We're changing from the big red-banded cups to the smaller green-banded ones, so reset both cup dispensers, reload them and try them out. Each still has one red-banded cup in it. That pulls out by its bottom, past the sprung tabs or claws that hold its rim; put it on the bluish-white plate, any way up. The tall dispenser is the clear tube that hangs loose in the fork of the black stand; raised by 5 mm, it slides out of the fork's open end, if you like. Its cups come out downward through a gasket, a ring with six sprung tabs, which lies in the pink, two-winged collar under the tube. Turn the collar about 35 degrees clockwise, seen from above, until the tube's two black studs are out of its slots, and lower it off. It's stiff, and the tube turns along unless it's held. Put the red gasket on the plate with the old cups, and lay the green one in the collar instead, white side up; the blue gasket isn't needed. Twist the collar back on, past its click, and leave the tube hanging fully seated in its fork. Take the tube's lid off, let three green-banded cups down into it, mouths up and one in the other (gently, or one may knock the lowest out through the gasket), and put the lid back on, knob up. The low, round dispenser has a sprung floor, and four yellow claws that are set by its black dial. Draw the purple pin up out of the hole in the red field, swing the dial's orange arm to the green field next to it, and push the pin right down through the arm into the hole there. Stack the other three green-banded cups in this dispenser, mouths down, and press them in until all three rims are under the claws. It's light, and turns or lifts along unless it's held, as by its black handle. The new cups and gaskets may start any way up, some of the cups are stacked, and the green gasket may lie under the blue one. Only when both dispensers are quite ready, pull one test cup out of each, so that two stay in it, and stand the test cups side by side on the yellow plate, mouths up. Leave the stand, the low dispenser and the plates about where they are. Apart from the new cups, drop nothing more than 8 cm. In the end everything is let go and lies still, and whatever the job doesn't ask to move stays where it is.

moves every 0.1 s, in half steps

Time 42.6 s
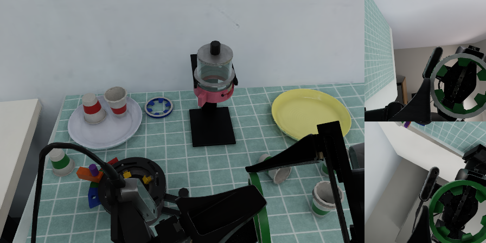C547 R518573291410542511512548413076 L519572290587482545486402488077

L503496503502500499494
L501498502500500500494
L502498501500500500494
L502498501500500500504
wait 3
R499500498499498498522
R499500496499498498522
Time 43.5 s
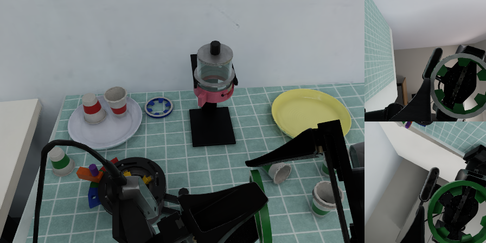C547 R518573292410542512512549413084 L520572290587482545486402488076

R499500498500500500513
L497504497
L497504497
L498504499
L498504499
L497504497
L498504499
R512496498 L498504499
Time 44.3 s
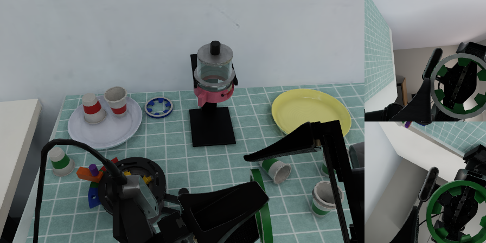C547 R518572291410542511512549413097 L520572290587482545486402488076

R523490499
R527494521526490490500 L493504496
R525500540554482479500 L485506492501502502500
R518508572579474470500 L489534505510498526500
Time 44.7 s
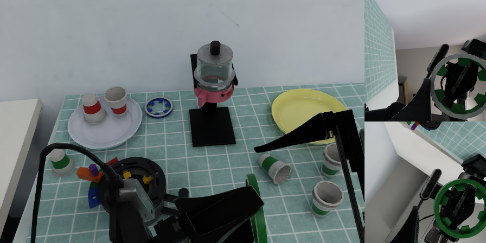C547 R522571295412545513520561423097 L518574290588484545488401488076

R512518595587472463500 L500560519520496550500
R508526615590470460494 L510594539523496576500
R506530628592468459494 L516610554523496589500
R504532641592466457495 L521624567517498597500
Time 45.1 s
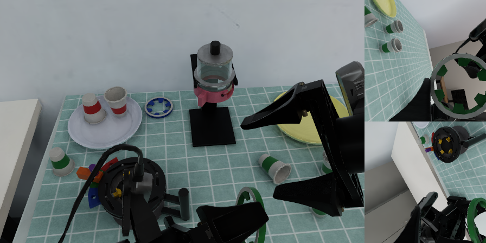C547 R522576312419555521546582465092 L519590296587516546529407478076

R503534647592466457500 L518636574510498601500
R503534652592464457500 L513640578504498601500
R503534654592464457500 L509640579502500602500
R501534654591462455500 L506638574498506601500
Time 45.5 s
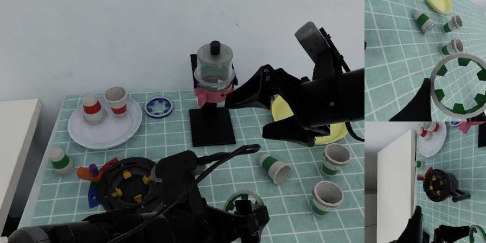C547 R521582336426559532566573517090 L520614309564561547576439476076

R501532654590462453500 L503634570495508600500
R503530652590464452500 L498626563495514600500
R505530647590464452500 L493620561497520599500
R505528639587466448500 L493576538499516565500
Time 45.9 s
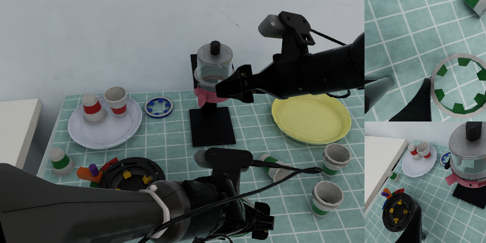C547 R520588356431559542571542556090 L520633319529586542594482472076

R505526632586466446500 L495534516500510534500
R506512588558478465500 L499504504501504510500
R508500548532490482500 L506494505
R506492521513500496500 L507494502
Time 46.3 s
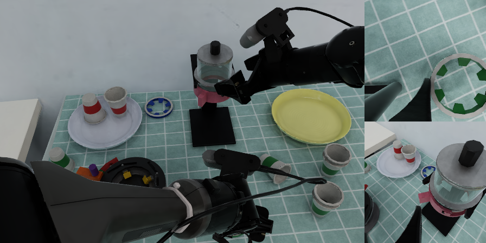C547 R520594371436557551564503576090 L519638320518590540595495469076

R504488513506502500500 L507496502
R505490511 L505498503
R505490511
R504494507
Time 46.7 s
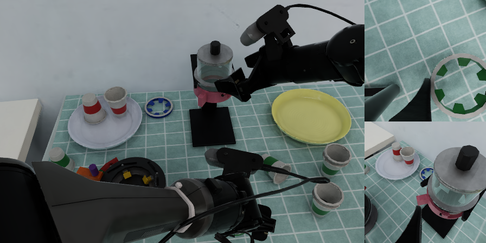C547 R520593372436557553565502576090 L520638321519589541595495468076

R504496505
R501498504
hold
hold
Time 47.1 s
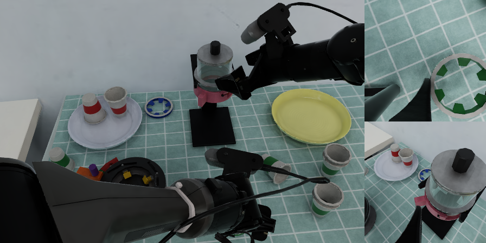C547 R520592372437556553565502576090 L520638321519589541595495468076

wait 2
R483506520502498501500 L500518500497500505500
R466512540505496503500 L500538500496500507500
R457514545505494503500 L499542498494500508500
R453512539505494503500 L499538498495500506500
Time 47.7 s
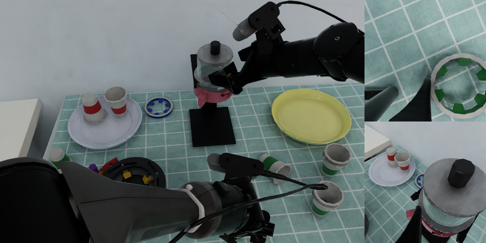C547 R517594379436554554565501576090 L519643321515591539595498468076

R455506524505494503500 L501520498497500503514
R460504514505494503500 L501508498498498501513
R475502506502496501491 L502502499500498500507
R485500500500496500491
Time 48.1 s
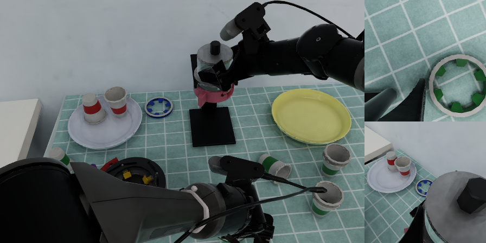C547 R512596383434552554563500578084 L519645321514591538594499467088

R491496497
R494496495
R496498495
R496500495
